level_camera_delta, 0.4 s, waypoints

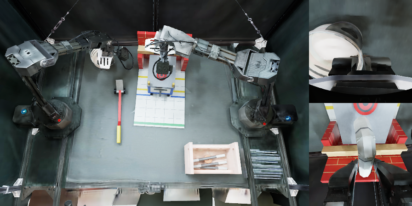R 49 751 497, 4 95 31, -100 1 8, 27. L -265 922 524, -27 96 -2, 7 0 -100, 7. Camera 965, 1 95 33, 100 -1 0

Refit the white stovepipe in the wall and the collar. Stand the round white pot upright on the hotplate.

R503513513501500500473 L511498495500504498493
